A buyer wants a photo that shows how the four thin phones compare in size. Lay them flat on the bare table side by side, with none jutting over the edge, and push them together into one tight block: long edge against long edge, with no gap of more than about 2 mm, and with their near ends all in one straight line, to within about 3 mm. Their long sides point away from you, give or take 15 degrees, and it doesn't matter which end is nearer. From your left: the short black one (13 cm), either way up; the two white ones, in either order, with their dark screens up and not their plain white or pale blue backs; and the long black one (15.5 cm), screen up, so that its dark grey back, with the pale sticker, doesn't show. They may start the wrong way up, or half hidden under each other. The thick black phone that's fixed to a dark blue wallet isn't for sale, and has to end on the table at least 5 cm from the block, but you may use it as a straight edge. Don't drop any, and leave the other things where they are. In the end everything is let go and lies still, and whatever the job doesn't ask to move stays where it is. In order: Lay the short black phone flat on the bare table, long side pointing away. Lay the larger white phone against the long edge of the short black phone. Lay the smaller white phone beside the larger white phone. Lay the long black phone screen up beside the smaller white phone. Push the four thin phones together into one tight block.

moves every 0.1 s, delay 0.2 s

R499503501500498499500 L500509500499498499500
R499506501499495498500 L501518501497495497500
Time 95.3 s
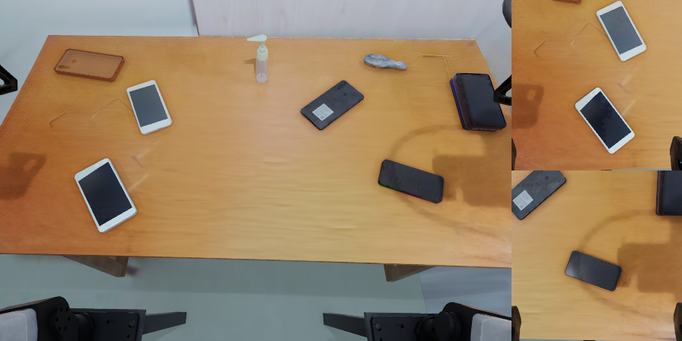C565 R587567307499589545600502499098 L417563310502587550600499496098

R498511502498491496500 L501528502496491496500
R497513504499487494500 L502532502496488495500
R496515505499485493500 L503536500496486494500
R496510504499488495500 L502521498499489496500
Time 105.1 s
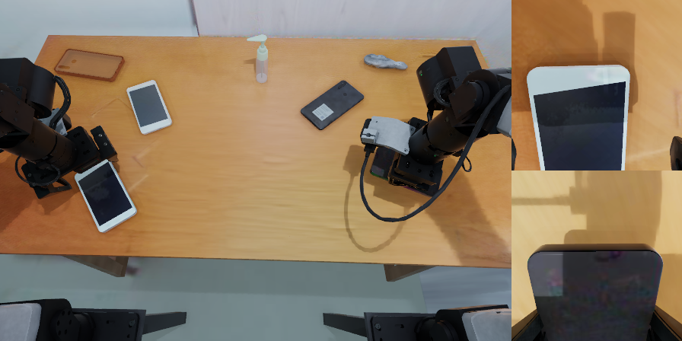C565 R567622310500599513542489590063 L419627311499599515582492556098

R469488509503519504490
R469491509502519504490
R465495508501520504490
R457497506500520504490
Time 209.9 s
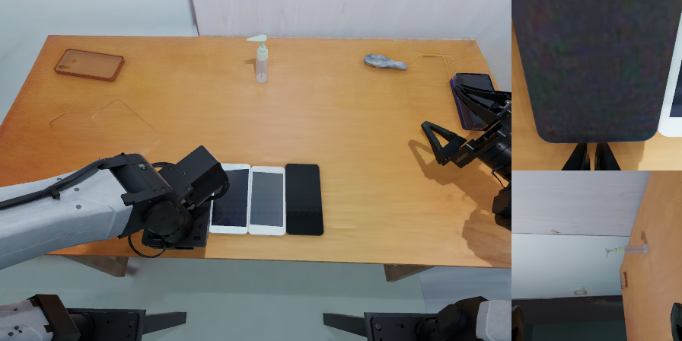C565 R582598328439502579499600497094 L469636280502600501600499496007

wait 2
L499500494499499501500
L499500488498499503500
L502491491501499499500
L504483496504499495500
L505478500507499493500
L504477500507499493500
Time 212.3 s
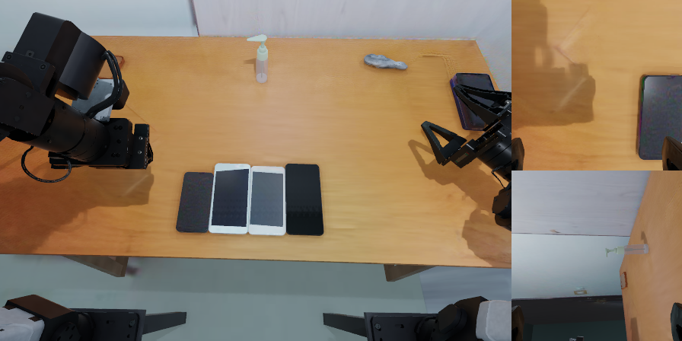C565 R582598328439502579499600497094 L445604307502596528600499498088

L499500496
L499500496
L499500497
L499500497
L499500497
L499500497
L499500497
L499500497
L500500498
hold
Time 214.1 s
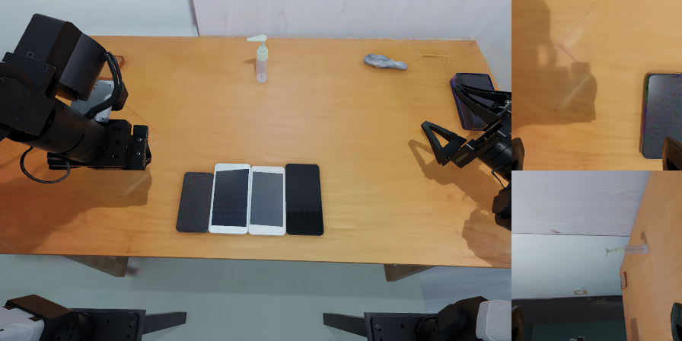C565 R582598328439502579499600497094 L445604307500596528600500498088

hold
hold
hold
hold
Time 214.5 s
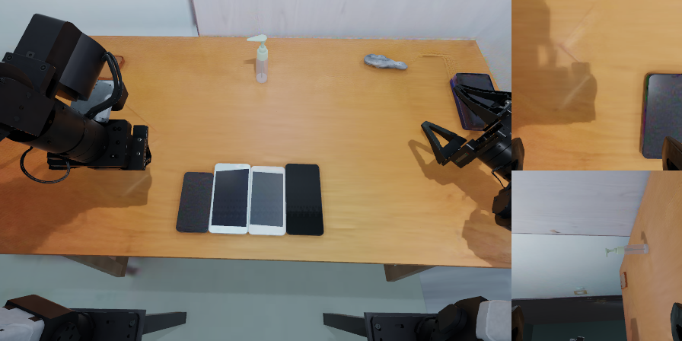C565 R582598328439502579499600497094 L445604307500596528600500498088

done
